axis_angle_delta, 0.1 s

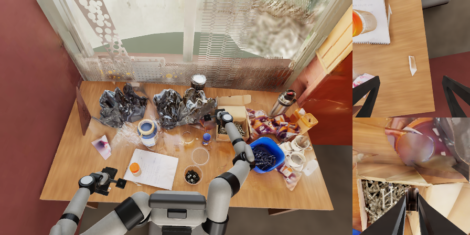R 611 -271 137, 28 -3 -96, 95 12 28, 17. L 142 363 236, 0 0 -100, -98 21 0, 88. Camera -97 -5 1335, 51 2 -86, 3 -100 -1

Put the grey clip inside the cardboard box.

right position: 0.3 -3.1 -1.5; rotation: -0.29 -0.60 -0.74 3.2; gripper: 0.2
left position: 0.0 0.0 0.0; gripper: 9.0
